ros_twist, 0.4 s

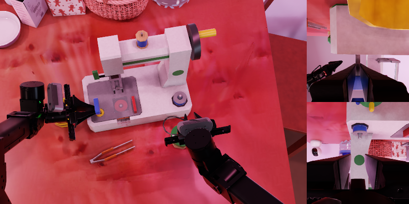R 313 -154 151, 85 14 -51, -16 99 0, 23. L 363 115 89, 15 -95 -27, 99 16 -1, 8. Camera -13 -43 1106, 36 -1 -93, -3 -100 0

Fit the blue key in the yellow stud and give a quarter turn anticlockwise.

right_twist: {linear: {x: 0.001, y: 0.000, z: 0.002}, angular: {x: 0.00, y: 0.00, z: 0.00}}
right_gripper: {position: 0.025}
left_twist: {linear: {x: 0.000, y: 0.000, z: -0.018}, angular: {x: 0.00, y: 0.00, z: 0.00}}
left_gripper: {position: 0.000}
